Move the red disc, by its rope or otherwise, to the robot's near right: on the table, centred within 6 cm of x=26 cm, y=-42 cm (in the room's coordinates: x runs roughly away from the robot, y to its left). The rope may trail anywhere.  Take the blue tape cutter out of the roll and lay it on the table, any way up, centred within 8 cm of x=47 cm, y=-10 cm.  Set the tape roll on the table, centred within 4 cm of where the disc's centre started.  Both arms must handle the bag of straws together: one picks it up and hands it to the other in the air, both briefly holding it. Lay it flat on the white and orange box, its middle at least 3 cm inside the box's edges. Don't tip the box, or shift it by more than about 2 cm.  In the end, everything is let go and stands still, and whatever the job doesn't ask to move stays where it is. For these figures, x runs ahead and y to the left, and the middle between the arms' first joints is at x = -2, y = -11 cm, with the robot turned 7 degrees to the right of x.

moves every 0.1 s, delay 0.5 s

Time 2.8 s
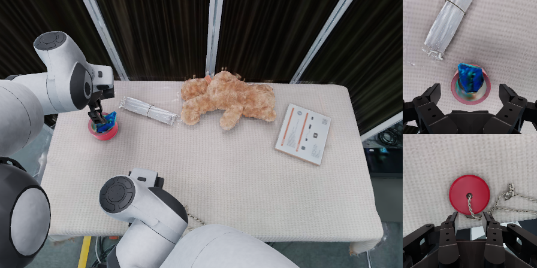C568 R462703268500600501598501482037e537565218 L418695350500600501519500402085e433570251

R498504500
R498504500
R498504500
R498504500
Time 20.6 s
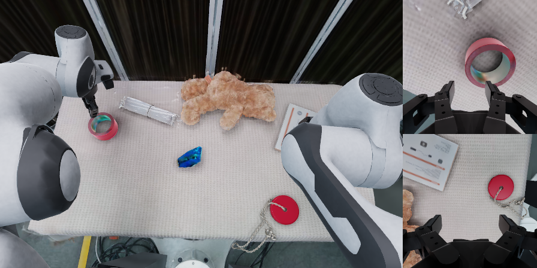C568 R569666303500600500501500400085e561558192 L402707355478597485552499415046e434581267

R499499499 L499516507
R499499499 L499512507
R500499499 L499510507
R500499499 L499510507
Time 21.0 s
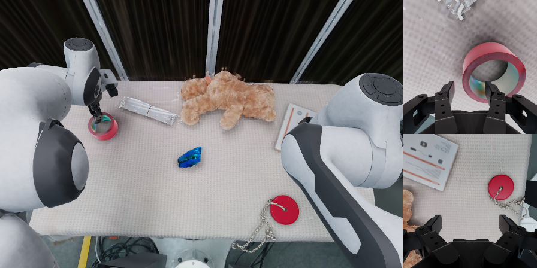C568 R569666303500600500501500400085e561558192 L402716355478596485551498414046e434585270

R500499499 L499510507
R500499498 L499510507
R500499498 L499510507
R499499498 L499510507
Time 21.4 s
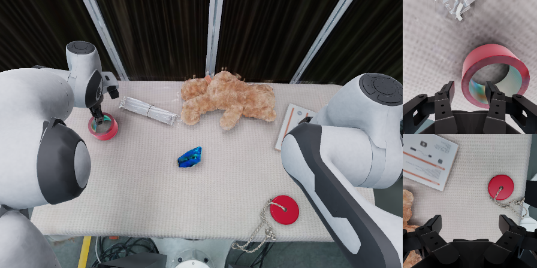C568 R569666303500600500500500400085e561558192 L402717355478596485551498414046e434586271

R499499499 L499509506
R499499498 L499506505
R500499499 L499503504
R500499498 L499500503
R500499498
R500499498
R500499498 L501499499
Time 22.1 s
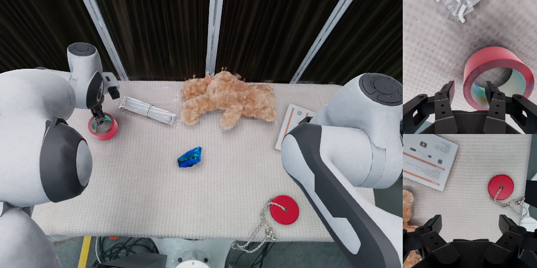C568 R569666303500600500500500400085e561558192 L402720356478597486552500415046e434587272

R500499498 L502499498
R500499498 L501499498
R500499498 L501499498
R499499498 L500499498
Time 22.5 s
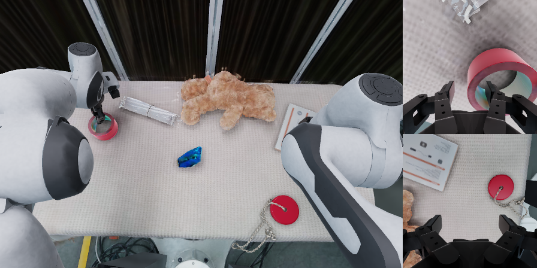C568 R569666303500600500500500400085e561558192 L402720357478597487553500415046e434588273

L500499498
L500499498
L500499498
L500498498500500500460
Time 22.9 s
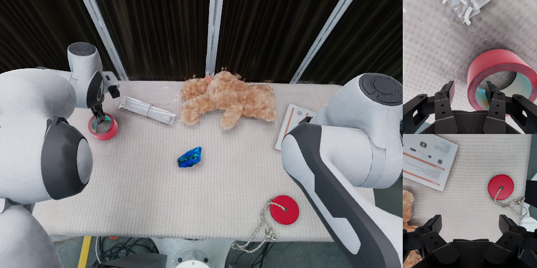C568 R569666303500600500500500400085e561558192 L402720357478597487553500415046e434588273

L500498498500500500460
L500498498500500500460
L500498498500500500470
L500498498500500500484
L500498497500500500487
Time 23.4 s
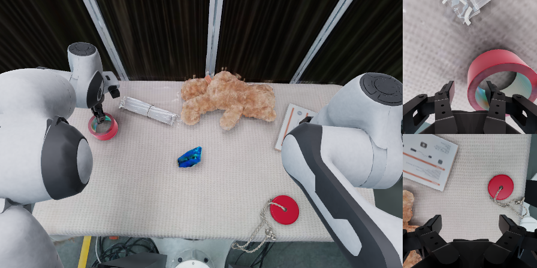C568 R569666303500600500500500400085e561558191 L402720357478597487553500415044e434588273

L500498497500500500487
L500498498500500500487
L501498498
L501498498
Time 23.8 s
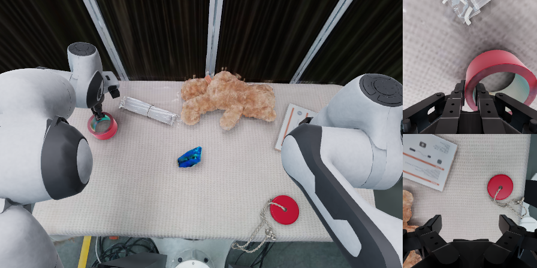C568 R569666303500600500500500400085e561558191 L402720357478597487553500415013e434588273

L501498498
L500498498
L500498498
L500498498
L500498498
L500492498
L500485498
L501468496
L502454494
L509451485
L516454476
L530470457
L541485442
L552497428
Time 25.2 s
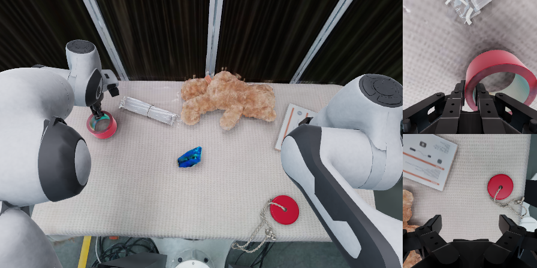C568 R569666303500600500500500400085e561559191 L402715357479597487553500416013e434585270

L557502421
L558503418
L558502417
L556500418
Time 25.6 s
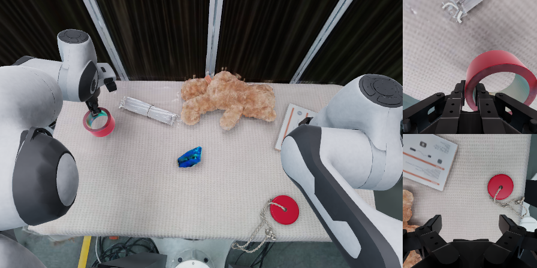C568 R569666303500600500500500400085e561559191 L408704350479597486554500416013e435577261

L556499420
L555499422
L554499423
L550499430
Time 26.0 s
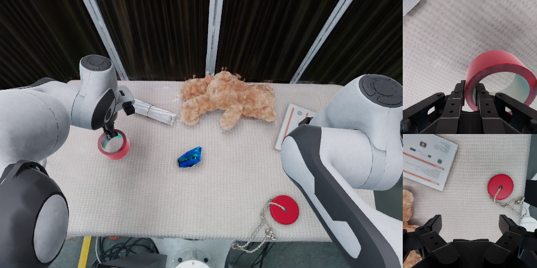C568 R569666303500600500500500400085e561559191 L425707327478596485554499416013e438568248

L546499436
L537504449
L530508460
L519517476
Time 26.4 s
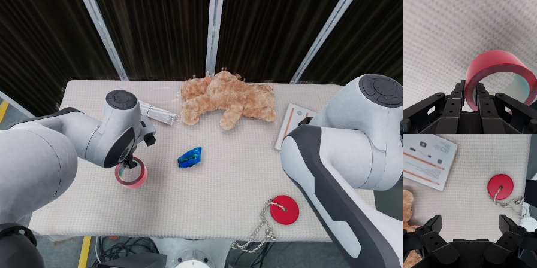C568 R569666303500600500500500400085e561559191 L442708303478596484554498416013e439562234

L512524487
L507524496
L504525501
L503523503
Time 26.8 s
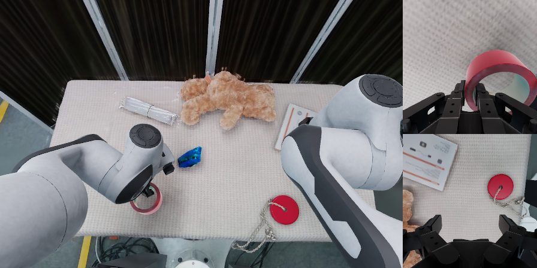C568 R569666303500600500500500400085e561559191 L454710285477596486553500415013e440560225

L502521504
L501516505
L501511507
L501507508
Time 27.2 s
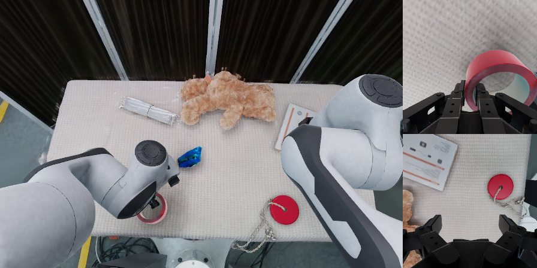C568 R569666303500600500500500400085e561559191 L457715281478597487553500415013e441560226

L501505509
L501504509
L501505509
L500505509
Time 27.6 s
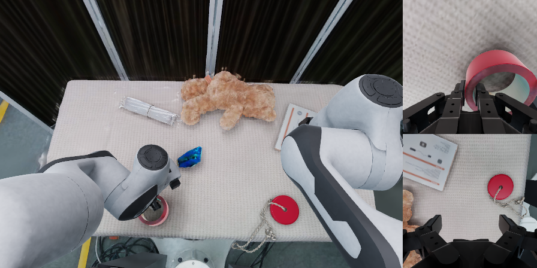C568 R569666303500600500500500400085e561559191 L457719279479597486553500415013e443561230

L500505509
L500505509
L500505509
L500505509
L500505507
L500504505
L501503502
L501501501
hold
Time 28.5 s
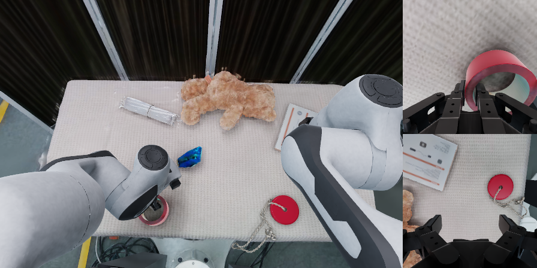C568 R569666303500600500500500400085e561559191 L457719280479597487553500415013e443562231

hold
hold
L501499500500500500527
L501499500500500500527
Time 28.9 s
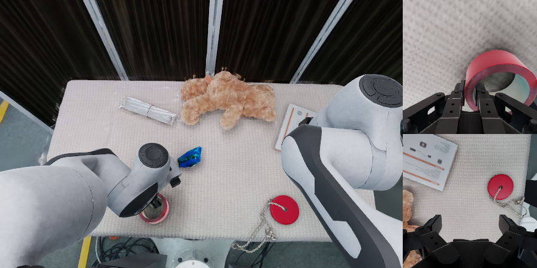C568 R569666303500600500500500400085e561559191 L457720282478597487553500415013e444562233

L501499500500500500527
L501499500500500500517
L501493499500500500506
L500486499
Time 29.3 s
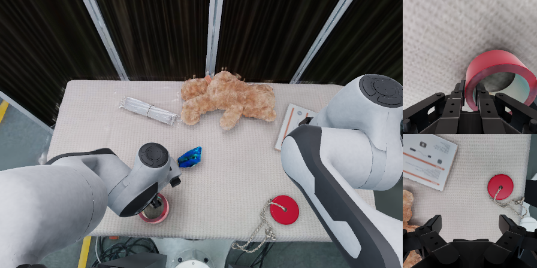C568 R569666303500600500500500400085e561559191 L457720282478597487553500415013e444562233

L500468498
L500449497
L500436501500502499500
L500429504500504497500
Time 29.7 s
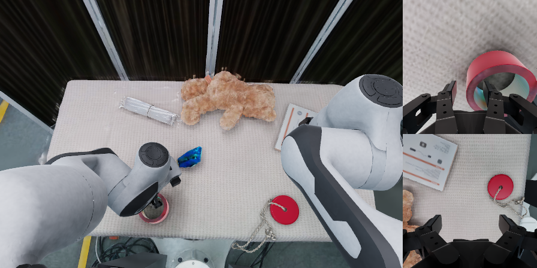C568 R569666303500600500500500400085e561559191 L457720282478597487553500415040e444562233

L496440516501508493505
L492455527500512490505
L485477546500517486511
L480494561499520484506
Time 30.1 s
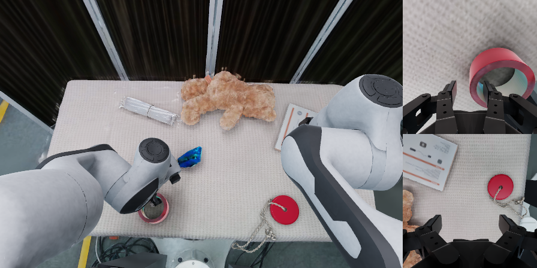C568 R569666303500600500500500400085e561559191 L456712284476596486554501416040e441561226

L476504575499523482512
L475512584499525482507
L474516589499526483513
L476518592499527484507
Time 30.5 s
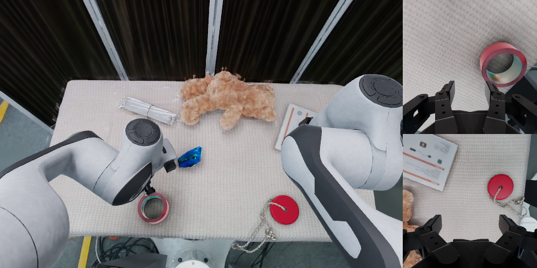C568 R569666303500600500500500400085e561559191 L454696293482598491545501410046e436559216

L477518594500527484513
L479516595500527483507
L480514592500527482512
L482511590500526481506
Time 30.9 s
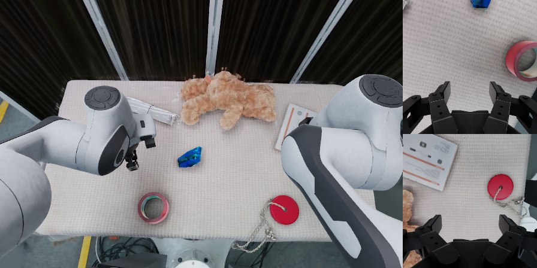C568 R569666303500600500500500400085e561559191 L446695315499600495522495403058e436561227

L487509582500524482510
L491508576500521483505
L496506564501518485507
L500503555501515486500
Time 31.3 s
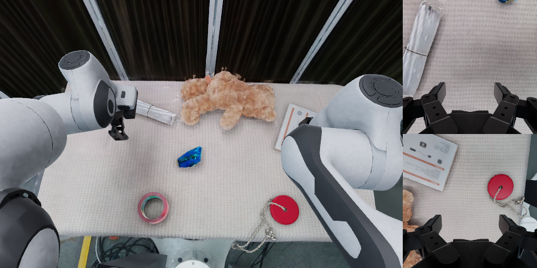C568 R569666303500600500500500400085e561559191 L437699342512599494495495400071e438569249

L504501541502512488500
L506498530502509489500
L508495519502506491500
L510493512502504492500
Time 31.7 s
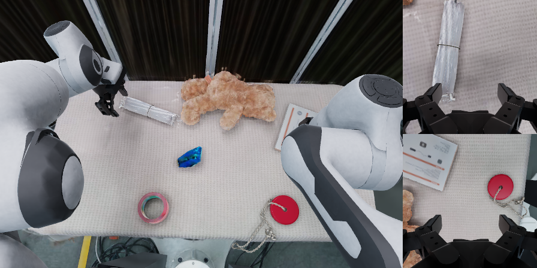C568 R569666303500600500500500400085e561559191 L429702363523597489473495404081e435582267

L511492507502503493500
L511491505502502493500
L511491504501502493500
L510492504501502493500
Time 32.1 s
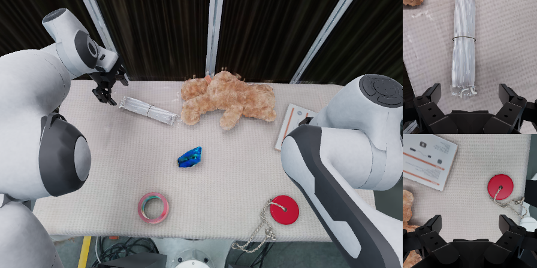C568 R569666303500600500500500400085e561559191 L428704372527595487465497406084e432590275

L510492504501502493500
L509493504502502494500
L509493504502502494500
L509493504502502494500
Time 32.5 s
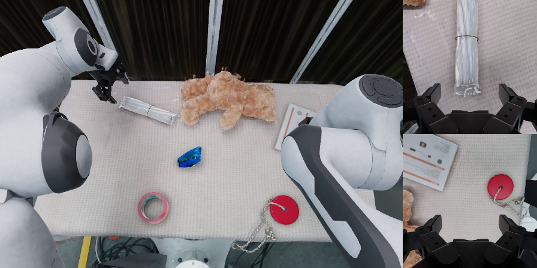C568 R569666303500600500500500400085e561559191 L428704373527595487464497407084e432592276

L509493504502502494500
L509493504502502494500
L509493504502502494500
L508494503501502495500
L505495502501501496500
L503497501
L502499500
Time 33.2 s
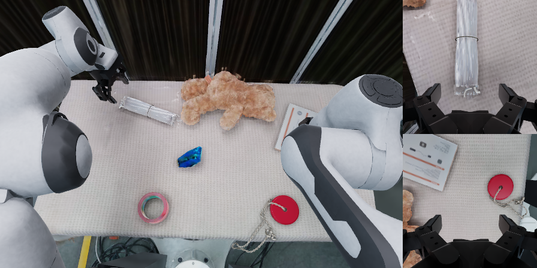C568 R569666303500600500500500400085e561559191 L428704373528595487464498407084e431592276

L502499499
L502499499
L502499499
L502499499
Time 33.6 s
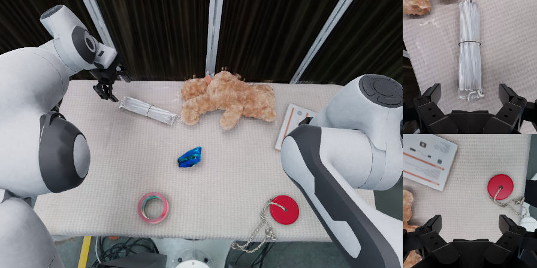C568 R569666303500600500500500400085e561559191 L430703374531594488463500407084e431592276

L502499499
hold
hold
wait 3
L502505498
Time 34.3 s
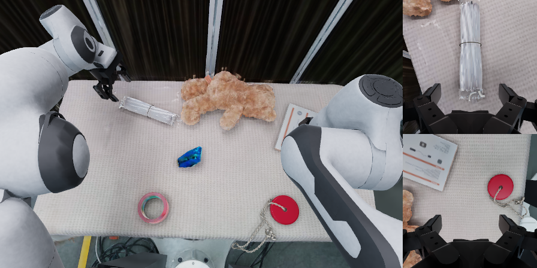C568 R569666303500600500500500400085e561559191 L430702374532594488463501407084e431592276

L504511497
L509525495
L513537493
L514544493
L514546493
L512540495
L510534496
L507526498
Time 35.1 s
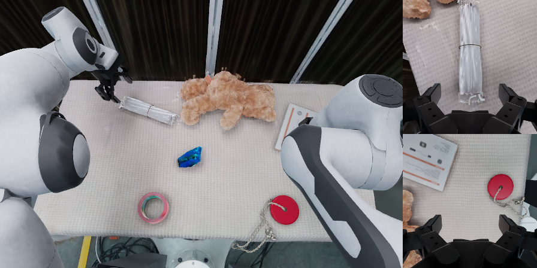C568 R569666303500600500500500400085e561559191 L432706373533593487462500407084e431593277

L506521498
L504516499
L503512499
L502508500
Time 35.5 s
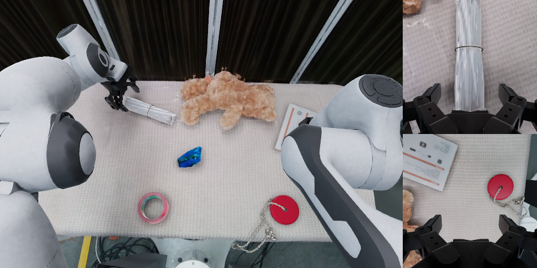C568 R569666303500600500500500400085e561559191 L437718371534593486463500407084e431596279

L501506500
L501505501
L501505500
L501505500
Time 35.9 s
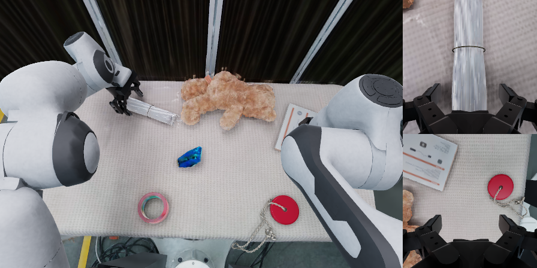C568 R569666303500600500500500400085e561559191 L438723370534593486463500407084e432598280

L501505500
L500505500
L500505500
L500504500
L500504500
L500503500
L500503500
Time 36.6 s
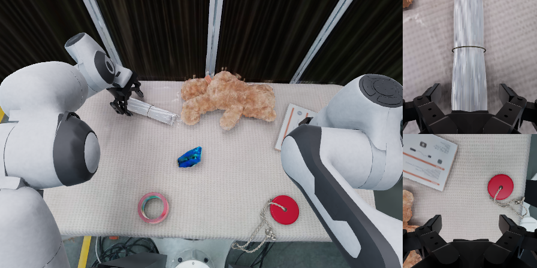C568 R569666303500600500500500400085e561559191 L438723370534593487463500407084e432599280

L500503500
L499503500
L499503500
L499503499
L499502499
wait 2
